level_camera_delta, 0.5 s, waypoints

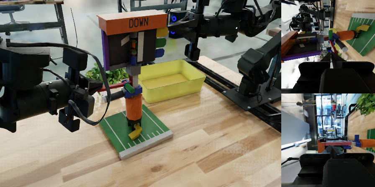R 80 157 545, -96 -3 -29, -3 100 -3, 0. L -102 255 424, 61 25 76, -22 96 -14, 0. Camera 452, 0 55 83, 100 0 0

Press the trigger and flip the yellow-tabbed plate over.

R503494501499500504500 L499511499500501500500
